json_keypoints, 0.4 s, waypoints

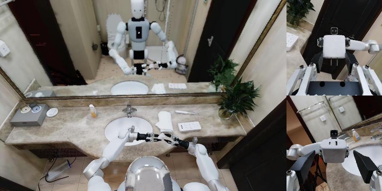R 455 -167 197, 31 93 21, 87 -18 -46, 75. L 455 -132 183, -16 -98 11, -87 19 46, 50. Camera -97 33 1275, 68 -3 -73, -4 -100 1
{"right": {"points": [418.5, -278.7, 172.2, 414.0, -158.4, 218.8, 496.5, -175.9, 175.0]}, "left": {"points": [473.3, -14.3, 170.4, 424.4, -125.6, 199.4, 485.1, -138.7, 166.9]}}

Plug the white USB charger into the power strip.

{"right": {"points": [423.3, -258.9, 175.9, 418.7, -138.9, 222.8, 500.8, -155.9, 179.5]}, "left": {"points": [473.3, -14.3, 170.1, 442.7, -129.6, 189.4, 466.5, -134.8, 176.7]}}
